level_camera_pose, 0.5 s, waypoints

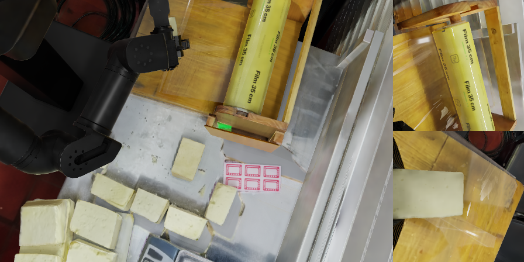R -76 1161 471, -1 91 41, 99 -5 14, 52. L -8 979 627, 62 59 -51, -62 -1 -78, 95. Camera 1235, 0 98 18, 100 0 0
R481790368499591541599495514052 L498745407562559449438499422095

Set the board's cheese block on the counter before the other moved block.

R479778356506591541600495497011
